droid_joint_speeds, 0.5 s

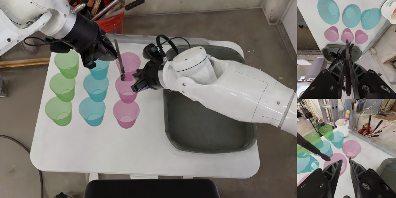R joints -20 -50 1 -97 87 34 -17, 518 21 97, 48 51 -71, 68 -73 -7, 17. L joints 1 -41 -1 -88 133 -34 56, 484 70 232, 11 -61 -79, 99 13 4, 12. Camera -3 8 858, 50 -2 -87, 0 -100 3

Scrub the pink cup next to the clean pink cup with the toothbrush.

[-0.06, -0.04, -0.05, 0.10, -0.09, -0.10, 0.05, 1.00, 0.09, -0.03, 0.03, 0.03, 0.01, 0.07, -0.08, 1.00]
